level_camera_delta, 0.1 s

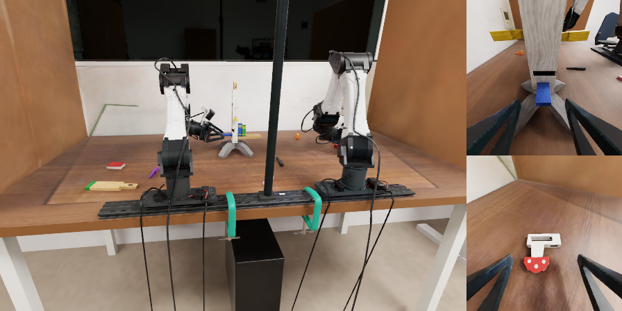R 494 339 1080, 73 50 47, 54 -1 -84, 95. L -53 296 1033, 96 25 11, 12 -1 -99, 67. Camera 378, 0 36 93, 100 0 0

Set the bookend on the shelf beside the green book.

R500498502500499500501 L500500500500500500501
